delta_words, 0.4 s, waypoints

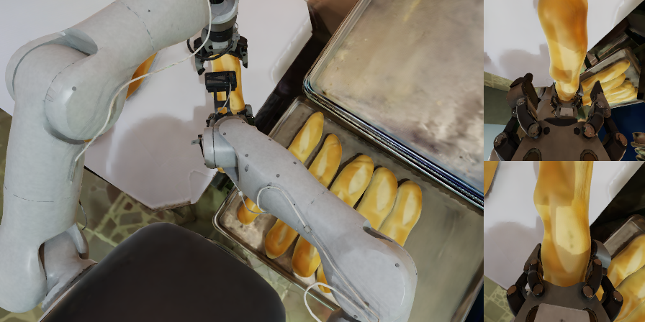R -30 771 310, -5 81 58, 100 0 8, 86. L -44 696 407, 1 99 -12, 100 0 7, 98. Camera 890, 0 97 24, 100 0 0

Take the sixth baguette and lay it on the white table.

R right 1 tipaway 0 close 5 L right 6 down 64 near 27 tipnear 2 open 1
